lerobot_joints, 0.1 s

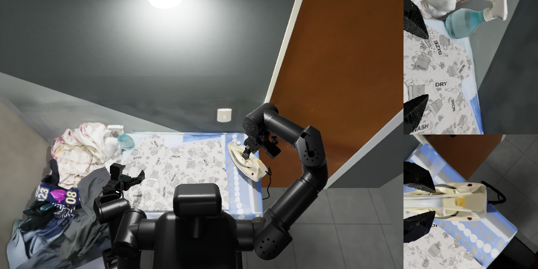R joints -129 -41 126 -94 61 -78 3, 424 -257 184, -1 0 -100, -65 76 0, 36. L joints 20 12 31 -154 -6 72 -50, 383 338 130, 80 -21 -56, -26 -97 -1, 95. Camera -139 -36 1332, 51 2 -86, 1 -100 -2
{"right_j1.pos": -128.9, "right_j2.pos": -41.5, "right_j3.pos": 125.7, "right_j4.pos": -93.8, "right_j5.pos": 61.5, "right_j6.pos": -77.5, "right_j7.pos": 3.2, "right_grip.pos": 38, "left_j1.pos": 20.2, "left_j2.pos": 11.8, "left_j3.pos": 31.0, "left_j4.pos": -153.6, "left_j5.pos": -5.8, "left_j6.pos": 71.6, "left_j7.pos": -49.6, "left_grip.pos": 100}

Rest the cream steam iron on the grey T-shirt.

{"right_j1.pos": -129.2, "right_j2.pos": -41.5, "right_j3.pos": 125.6, "right_j4.pos": -93.8, "right_j5.pos": 61.3, "right_j6.pos": -77.5, "right_j7.pos": 3.3, "right_grip.pos": 0, "left_j1.pos": 20.2, "left_j2.pos": 11.8, "left_j3.pos": 31.0, "left_j4.pos": -153.6, "left_j5.pos": -5.8, "left_j6.pos": 71.6, "left_j7.pos": -49.6, "left_grip.pos": 100}
